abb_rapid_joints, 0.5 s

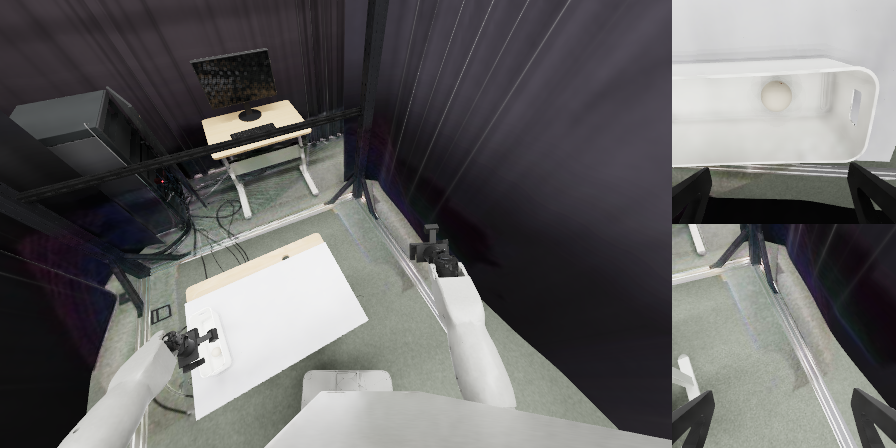R joints 7 -8 0 97 0 -41 0, 582 -284 397, 76 -7 -65, 1 -99 13, 90. L joints -22 42 -4 -67 -30 10 49, 239 599 160, 0 1 -100, -87 -50 0, 89. Torso joints -30. Base. Camera 161 58 1139, 58 0 -82, 0 -100 0
T_ROB_R: MoveAbsJ [6.9,-7.8,-0.1,96.6,-0.4,-40.7,-0.2], vmax, fine, tool0;
T_ROB_R: g_MoveTo 89.6;
T_ROB_L: MoveAbsJ [-21.5,42.5,-3.8,-66.5,-30.1,10.1,48.8], vmax, fine, tool0;
T_ROB_L: g_MoveTo 88.9;
Set_torso [-30.0];
Set_base [0.0,0.0,0.0];

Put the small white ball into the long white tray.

Stop;
